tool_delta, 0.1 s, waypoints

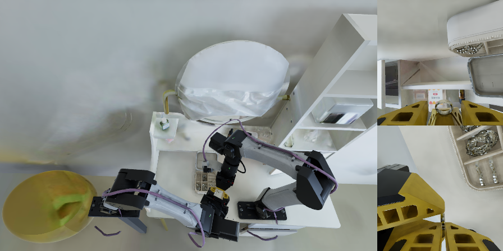R 150 791 250, -21 87 -45, 38 50 78, 2. L 142 803 233, 36 51 78, -89 -5 45, 30. Camera 896, 2 82 57, 100 -3 0

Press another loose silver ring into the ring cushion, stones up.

R500500500501501500498 L502499476500501500501
